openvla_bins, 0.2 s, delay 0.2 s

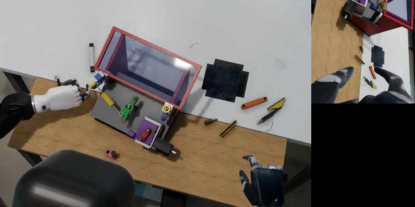R 224 160 1114, -31 -35 88, 13 -94 -33, 33, tips 2 88 169, 1 141 182, -12 97 120, -32 101 120, -51 103 119. L -238 -60 1390, 28 -63 73, 96 19 -21, 29, tips -13 109 156, -14 161 161, 5 116 106, 20 117 104, 41 119 105. Camera 1315, 0 -41 -91

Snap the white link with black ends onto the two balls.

140 141 121 139 130 142 110 128 128 128 128 128 128 128 128 128 128 128 128 128 128 128 130 113 145 122 113 117 100 128 128 128 128 128 128 128 128 128 128 128 128 128 128 128
